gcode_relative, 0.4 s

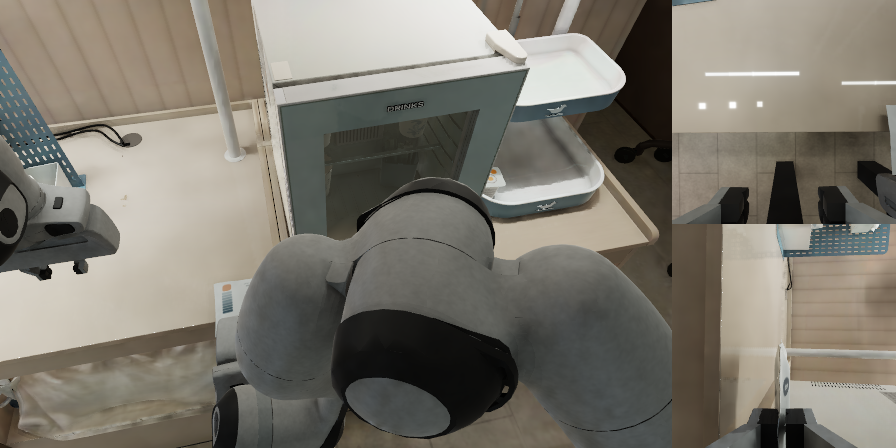R 391 100 66, 99 1 -11, 10 2 99, 3. L 449 334 251, 0 0 -100, 0 -100 0, 39. Camera -3 0 833, 61 -13 -78, -20 -98 0

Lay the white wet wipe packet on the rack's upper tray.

T1 G91 G1 X-22.2 Y-59.9 Z39.7 A1.0 B10.0 C-5.4 S0.0
T2 G91 G1 X0.0 Y0.0 Z0.0 A0.0 B0.0 C0.0 S39.6
